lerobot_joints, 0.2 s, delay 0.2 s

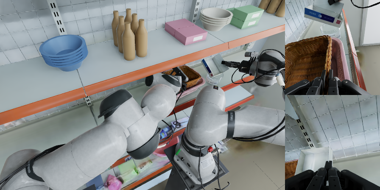R joints 39 -79 -105 -115 0 140 -79, 361 -832 189, 93 23 -29, 13 -94 -33, 3. L joints -92 67 40 -70 -124 150 109, 363 -523 109, 11 -84 -53, -99 -4 -15, 11. Camera -223 75 839, 62 -31 -72, -44 -90 0
{"right_j1.pos": 38.9, "right_j2.pos": -78.8, "right_j3.pos": -105.2, "right_j4.pos": -115.2, "right_j5.pos": -0.5, "right_j6.pos": 139.9, "right_j7.pos": -79.4, "right_grip.pos": 3, "left_j1.pos": -91.8, "left_j2.pos": 66.9, "left_j3.pos": 39.5, "left_j4.pos": -70.0, "left_j5.pos": -123.7, "left_j6.pos": 150.2, "left_j7.pos": 109.1, "left_grip.pos": 12}

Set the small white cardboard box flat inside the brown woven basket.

{"right_j1.pos": 38.9, "right_j2.pos": -78.8, "right_j3.pos": -105.2, "right_j4.pos": -115.2, "right_j5.pos": -0.5, "right_j6.pos": 139.9, "right_j7.pos": -79.4, "right_grip.pos": 0, "left_j1.pos": -90.4, "left_j2.pos": 69.4, "left_j3.pos": 38.9, "left_j4.pos": -67.8, "left_j5.pos": -123.7, "left_j6.pos": 150.6, "left_j7.pos": 107.1, "left_grip.pos": 0}
